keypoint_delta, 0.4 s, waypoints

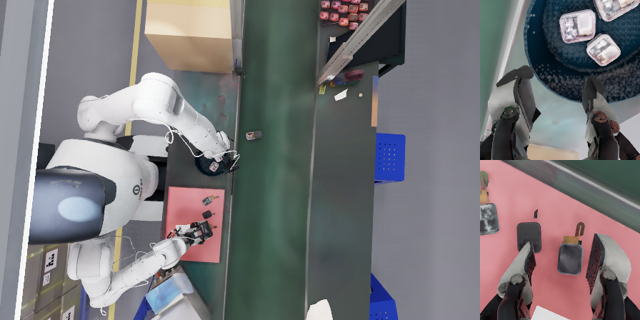R -159 1201 -263, 58 77 27, 41 1 -91, 55. L -97 1180 109, 0 100 1, -91 0 -42, 46. Camera 1281, 0 100 5, 100 0 0

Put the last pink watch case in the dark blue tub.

R506489529504489516515488511 L538503519490499528511499470
